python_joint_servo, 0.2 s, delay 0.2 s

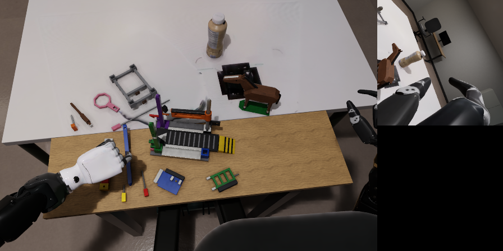R joints -15 -22 -31 -22 -21 -6 14, 432 -334 323, 84 54 -2, 25 -36 90, 26, tips -1 92 171, -1 139 178, -14 100 120, -32 100 120, -50 102 118. L joints -38 72 -57 -14 66 -11 22, 405 227 131, 55 -24 -80, 15 -92 37, 31, tips -1 98 165, -5 145 174, 7 102 116, 26 106 115, 44 111 111. Camera 117 64 872, 44 -3 -90, -8 -100 0
right.servo_j([-0.255, -0.377, -0.546, -0.383, -0.364, -0.102, 0.242])
right.gripper.move(0.026)
right.move_thumb(-0.001, 0.092, 0.171)
right.move_index(-0.001, 0.139, 0.178)
right.move_middle(-0.014, 0.100, 0.120)
right.move_ring(-0.032, 0.100, 0.120)
right.move_little(-0.050, 0.102, 0.118)
left.servo_j([-0.668, 1.255, -0.994, -0.252, 1.151, -0.187, 0.376])
left.gripper.move(0.031)
left.move_thumb(-0.001, 0.098, 0.165)
left.move_index(-0.005, 0.145, 0.174)
left.move_middle(0.007, 0.102, 0.116)
left.move_ring(0.026, 0.106, 0.115)
left.move_little(0.044, 0.111, 0.111)

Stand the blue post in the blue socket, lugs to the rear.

right.servo_j([-0.228, -0.372, -0.562, -0.379, -0.349, -0.113, 0.233])
right.gripper.move(0.032)
right.move_thumb(-0.001, 0.093, 0.171)
right.move_index(-0.001, 0.138, 0.178)
right.move_ring(-0.032, 0.100, 0.119)
left.servo_j([-0.726, 1.166, -1.087, -0.189, 1.391, -0.207, 0.286])
left.gripper.move(0.029)
